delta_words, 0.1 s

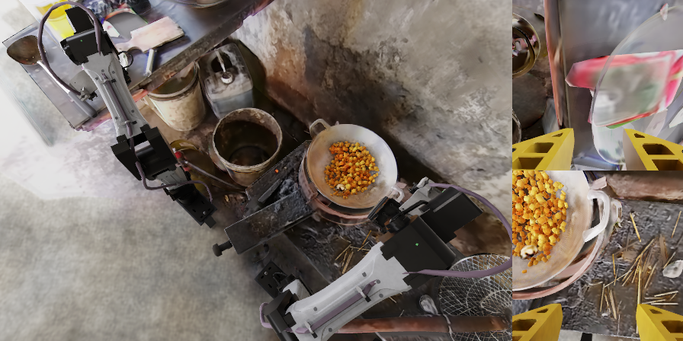R 313 596 122, 33 87 36, 75 -1 -66, 48. L -412 610 528, -38 85 37, -62 -53 58, 32. Camera 907, 0 93 37, 100 0 0

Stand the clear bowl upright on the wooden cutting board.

R right 0 tipaway 0 open 1 L right 0 tipaway 0 open 1
